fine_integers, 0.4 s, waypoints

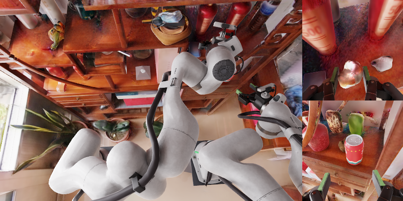R 338 -530 139, 83 30 -47, 34 -94 0, 83. L 482 -310 371, 74 -21 -63, -27 -96 0, 50. Camera -38 1 1122, 32 -1 -95, -6 -100 -1
33815,-52953,13921,-25117,-4432,-15064,8285,48243,-31039,37110,27098,-3707,12829,5028

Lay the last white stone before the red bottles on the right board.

33776,-53032,13946,-25158,-4339,-15019,8249,48829,-31276,35710,26847,-3911,13091,1083
